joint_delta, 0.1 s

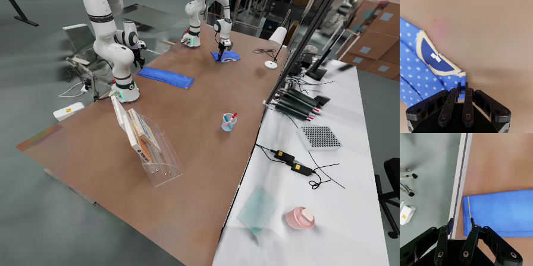R joints 92 0 26 -164 5 165 13, -164 -215 39, -1 0 -100, 98 19 -1, 51. L joints -10 12 -13 -149 8 160 -36, 394 358 37, -1 0 -100, 10 -99 0, 12. Camera 857 -1154 869, -20 55 -81, 89 45 9

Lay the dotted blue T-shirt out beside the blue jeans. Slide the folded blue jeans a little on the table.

R502476505495520479480499 L500500500499500504500489
